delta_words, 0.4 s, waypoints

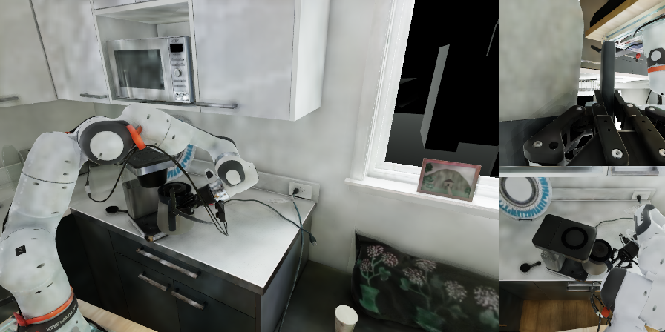R -291 521 850, -90 41 -14, 14 -3 -99, 18. Camera 693, -1 37 93, 100 1 0

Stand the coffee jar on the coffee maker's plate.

R left 52 down 4 away 26 ccw 1 tipright 2 close 18
